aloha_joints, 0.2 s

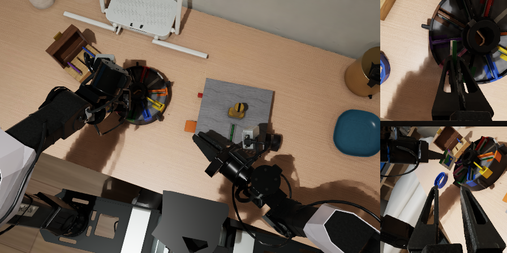R joints 57 101 -27 -71 2 44, 244 30 182, 51 85 -10, 51 -39 -77, 22. L joints -20 90 -63 30 17 -26, 319 261 124, 46 8 -88, 16 -99 0, 3. Camera 99 21 929, 22 5 -98, 21 -98 0
[-0.344, 1.570, -1.099, 0.530, 0.298, -0.448, 0.04, 1.003, 1.766, -0.479, -1.246, 0.033, 0.762, 0.23]

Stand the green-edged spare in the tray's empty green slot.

[-0.404, 1.529, -1.062, 0.518, 0.289, -0.403, 0.00, 1.003, 1.766, -0.479, -1.246, 0.033, 0.762, 0.24]
